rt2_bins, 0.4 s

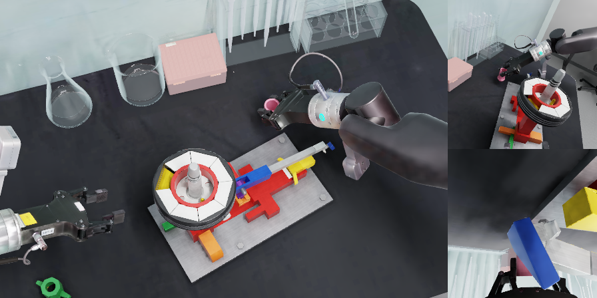R 640 -129 60, 56 42 -72, -60 80 0, 28. L 464 178 190, 21 -87 -45, -85 -39 35, 46. Camera 93 86 1089, 42 -10 -90, -23 -97 0

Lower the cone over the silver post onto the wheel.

0 128 128 143 128 128 128 255 128 128 128 128 128 128 88
